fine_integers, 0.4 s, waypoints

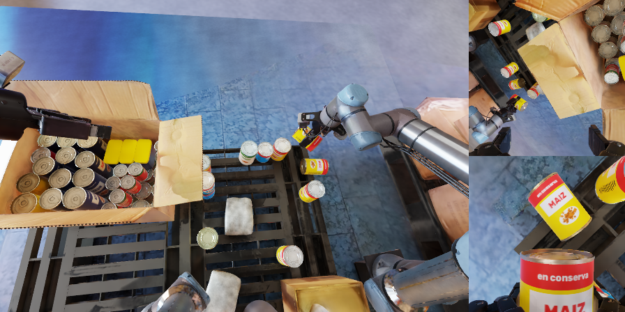R 573 -216 300, 5 10 -99, -64 76 4, 73. L 465 414 710, 17 -66 -73, 57 67 -47, 88. Camera 208 215 1102, 38 -13 -92, -17 -98 7
57281,-21607,30022,-10436,28708,1166,7291,46498,41384,71042,7192,25227,-8910,8760

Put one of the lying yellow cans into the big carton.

54534,-7953,40022,-11802,26436,2937,3255,49380,38053,65042,9555,23848,-11908,8760
